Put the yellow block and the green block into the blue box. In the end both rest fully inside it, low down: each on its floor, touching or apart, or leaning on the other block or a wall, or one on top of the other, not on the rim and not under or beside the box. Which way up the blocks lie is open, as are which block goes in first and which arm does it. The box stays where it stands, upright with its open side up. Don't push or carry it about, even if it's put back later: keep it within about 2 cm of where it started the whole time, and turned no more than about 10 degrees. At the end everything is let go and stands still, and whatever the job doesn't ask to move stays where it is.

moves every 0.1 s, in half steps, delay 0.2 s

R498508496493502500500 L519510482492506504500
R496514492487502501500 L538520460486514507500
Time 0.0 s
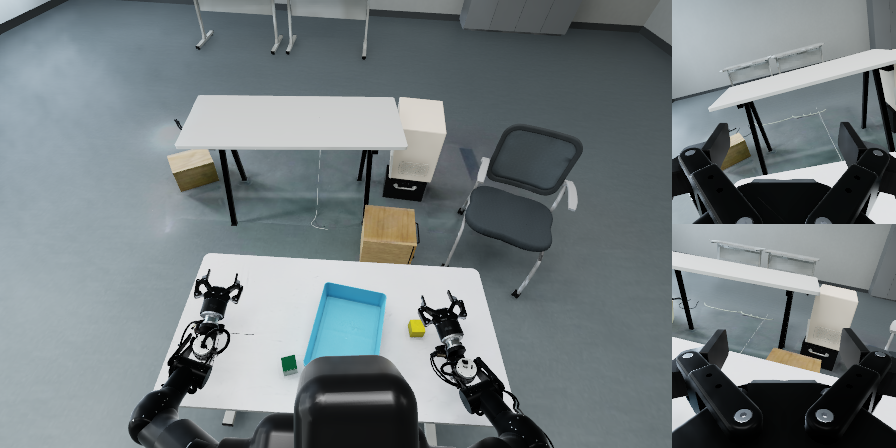C549 R593757394486504599598484514088e615725276 L410750407501495600403474500089e400724285

R493520488481502500500 L551528445478520512500
R493526486477504499500 L555530438474522514500
R491524485473504501500 L555524438474524514500
R489522483473504501500 L551524440474524514500
R492518487474504500500 L549522444473524516500
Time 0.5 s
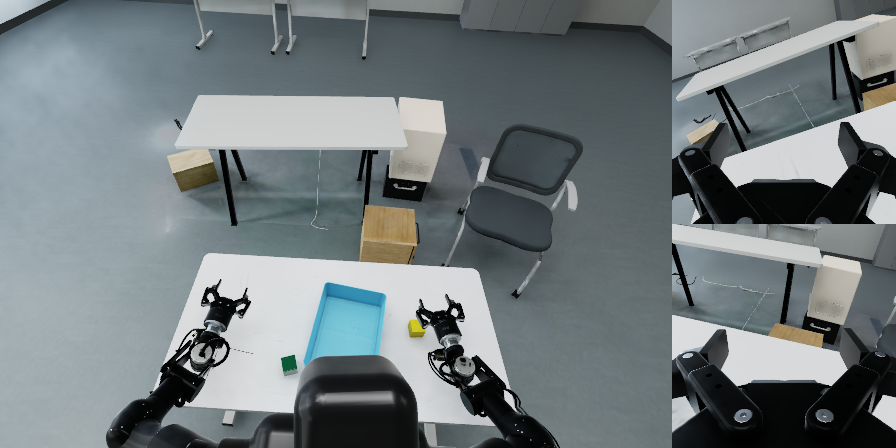C549 R591763391489523597598488514088e617722275 L423757395518516597408468522089e394718280

R491516489474504500500 L551522445471526515500
R491514489476504501500 L549518448474526514500
R491512489474504502500 L546516449474524514500
R492512490473504501500 L546516449474524514500
R492510490476504501500 L547514450475524512500
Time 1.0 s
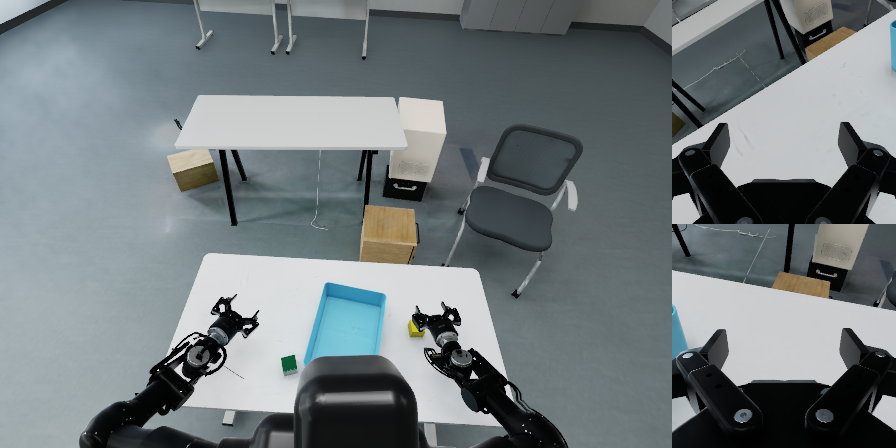C549 R589770386493547588599492512088e619718276 L436764380534543584421466550089e389707277

R491512492476504501500 L546514452475524512500
R492514490474504500500 L549514451474524514500
R490512493476504501500 L549512451474524514500
R488514492474504502500 L552514450475526512500
R489514491473504501500 L552516450475526512500
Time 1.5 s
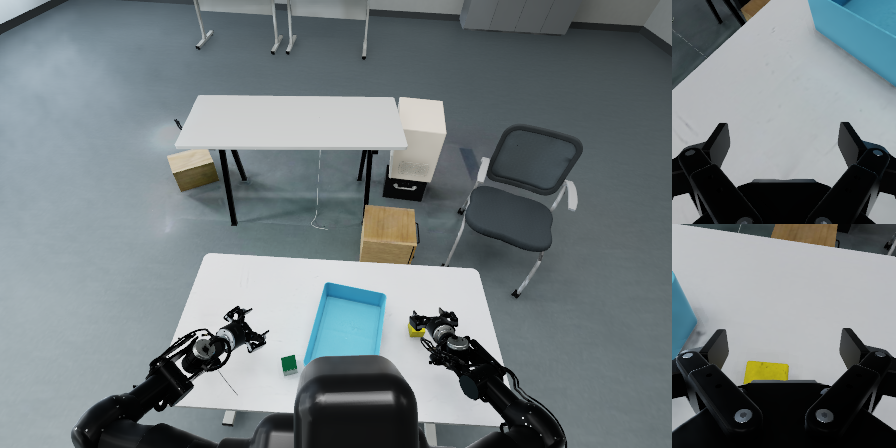C549 R587775382496567574599495510088e618715281 L448769366543566561438473574089e388702280

R491514492474504500500 L555516450475526512500
R492516494476504501500e487476542 L559518448475526512500
R492520494474504502500e487470544 L560520446475524512500
R498520496475504498500 L564528444475526512500
R498522496477504499500 L565534442475526512500e538496566
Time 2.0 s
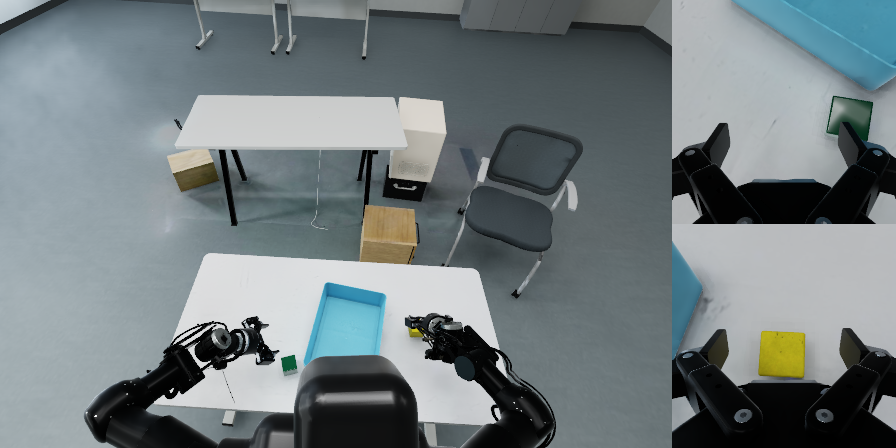C549 R585781379497584554600499507088e614713290 L460776352544584533458487590089e392702288

R494522498481504500500 L549542458479520510500e537492560
R501516503487502498500 L530542479485516509500
R501506503493500500500 L514524493492508504500
L507506497
hold
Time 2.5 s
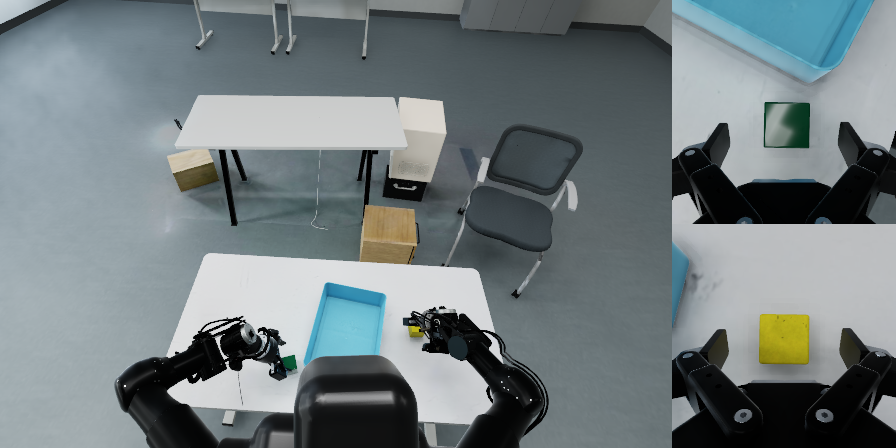C549 R584785378498591541600500504088e611708297 L470785342541591511474500597089e399703299

hold
hold
R501520496 L497520498
R501540491 L492538497
R499562490 L495560497
R496572495e481510514 L501570498e518516517
